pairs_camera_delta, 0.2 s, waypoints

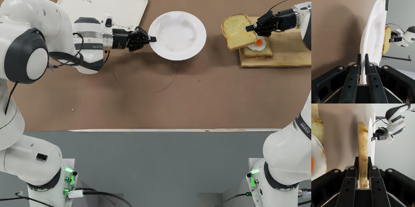R 358 -283 1174, -96 24 13, -22 -39 -90, 15. L -12 -247 1195, 92 -5 39, 33 -43 -84, 9. Camera 1063, -1 -40 -92

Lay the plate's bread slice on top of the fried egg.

R: position x=+33 y=+2 z=-6 rotation rx=+1.5 ry=+1.7 rz=+5.2 grip=+1 | L: position x=-34 y=-11 z=-8 rotation rx=-0.8 ry=+1.5 rz=+0.9 grip=-9
